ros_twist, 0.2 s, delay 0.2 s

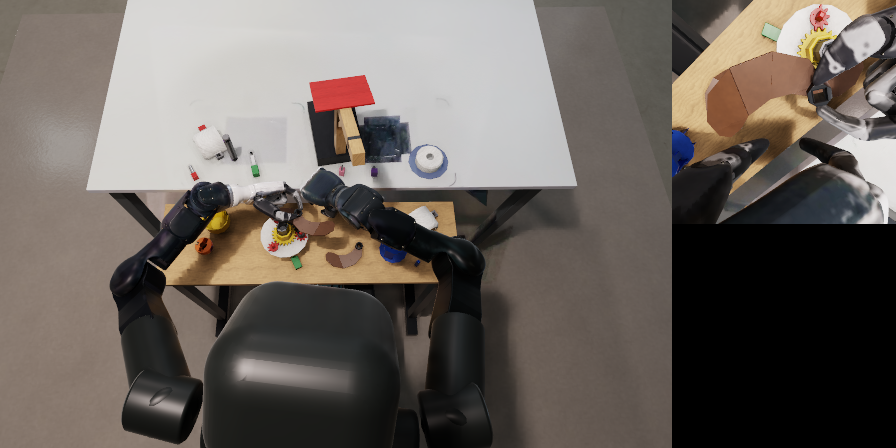R 446 21 108, 6 4 -100, 62 79 7, 24, tips -1 90 168, 6 137 173, -6 102 117, -26 105 118, -44 107 116. L 436 67 94, -45 -84 -30, 89 -39 -24, 18, tips -6 84 180, -5 127 183, 9 98 122, 27 101 123, 45 104 119. Camera 12 -37 1085, 37 1 -93, 4 -100 0

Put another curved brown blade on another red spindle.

right_twist: {linear: {x: 0.000, y: 0.000, z: 0.000}, angular: {x: 0.00, y: 0.00, z: 0.00}}
right_gripper: {position: 0.031}
right_thumb: {thumb_x: 0.000, thumb_y: 0.000, thumb_z: 0.000}
right_index: {index_x: 0.000, index_y: 0.000, index_z: 0.000}
right_middle: {middle_x: 0.000, middle_y: 0.000, middle_z: 0.000}
right_ring: {ring_x: 0.000, ring_y: 0.000, ring_z: 0.000}
right_little: {little_x: 0.000, little_y: 0.000, little_z: 0.000}
left_twist: {linear: {x: -0.029, y: 0.082, z: 0.015}, angular: {x: -0.06, y: -0.16, z: 0.67}}
left_gripper: {position: 0.000}
left_thumb: {thumb_x: 0.000, thumb_y: 0.000, thumb_z: 0.000}
left_index: {index_x: 0.000, index_y: 0.000, index_z: 0.000}
left_middle: {middle_x: 0.000, middle_y: 0.000, middle_z: 0.000}
left_ring: {ring_x: 0.000, ring_y: 0.000, ring_z: 0.000}
left_little: {little_x: 0.000, little_y: 0.000, little_z: 0.000}
